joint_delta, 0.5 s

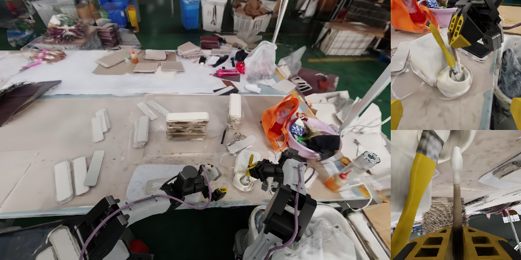R joints -27 111 90 -67 -50 106, 387 -283 148, 36 68 -64, -78 60 19, 9. L joints -43 92 49 25 19 5, 304 -130 185, 44 -85 -28, -89 -46 1, 94. Camera -56 -38 879, 68 3 -73, 7 -100 2

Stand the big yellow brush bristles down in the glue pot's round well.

R507495475519494512491 L500488491495510508501
